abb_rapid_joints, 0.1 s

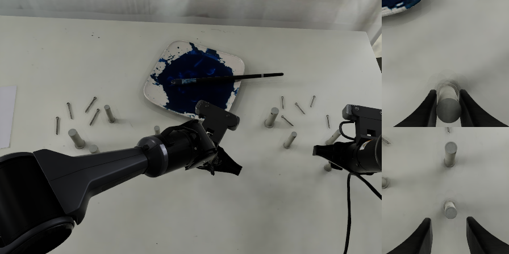R joints -14 81 -38 0 31 4, 284 -335 86, 34 -6 -94, -18 -98 0, 32. L joints -54 116 -77 11 35 -36, 298 -44 61, 33 -17 -93, -47 -88 0, 19. Camera 4 0 716, 49 -1 -87, 2 -100 2
T_ROB_R: MoveAbsJ [-14.3,81.1,-38.4,-0.2,31.3,4.5], vmax, fine, tool0;
T_ROB_R: g_MoveTo 32.3;
T_ROB_L: MoveAbsJ [-53.8,115.9,-76.6,11.0,35.2,-36.1], vmax, fine, tool0;
T_ROB_L: g_MoveTo 19.2;

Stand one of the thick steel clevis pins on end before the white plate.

T_ROB_R: MoveAbsJ [-14.2,81.5,-38.4,-1.4,30.1,4.9], vmax, fine, tool0;
T_ROB_R: g_MoveTo 33.2;
T_ROB_L: g_MoveTo 5.9;
